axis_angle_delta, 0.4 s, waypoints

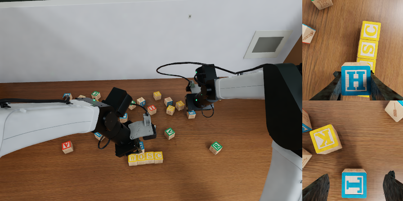R 471 -212 62, 53 3 -84, 5 -100 0, 51. L 277 29 69, 8 -45 -89, -99 -17 0, 30. Camera -6 4 569, 71 -5 -70, -6 -100 1

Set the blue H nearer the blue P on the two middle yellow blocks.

right position: 0.0 0.0 0.0; rotation: 0.43 -0.66 -0.62 0.2; gripper: 5.2
left position: -0.9 -1.7 -0.3; rotation: -0.36 -0.18 -0.92 7.9; gripper: 1.9
